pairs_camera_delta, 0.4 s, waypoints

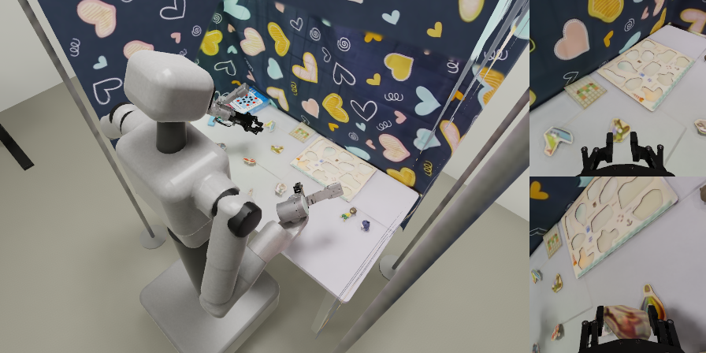R 138 67 1237, 23 -11 97, 33 94 3, 57. L -21 -201 1380, 87 28 41, 5 77 -64, 23. Camera 1118, 0 -60 -80

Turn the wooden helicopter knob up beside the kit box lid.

R: position x=-27 y=-92 z=+43 rotation rx=+6.8 ry=-6.2 rz=+15.7 grip=-40 | L: position x=+42 y=+39 z=-43 rotation rx=-0.2 ry=+11.4 rz=+9.7 grip=-1
